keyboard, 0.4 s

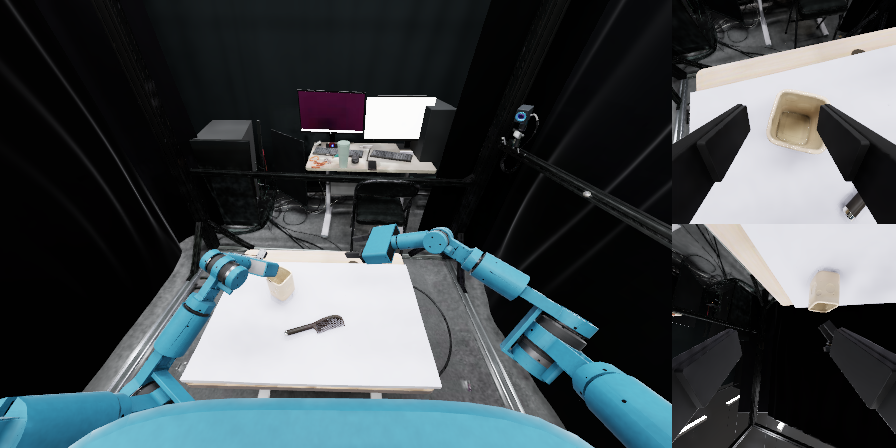R 61 559 595, -79 48 38, -38 10 -92, 72. L -248 639 573, 18 76 62, 96 1 -29, 55. Base. Camera 834, 0 61 79, 100 0 0

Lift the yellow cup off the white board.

L> f12 w15 e6 x9
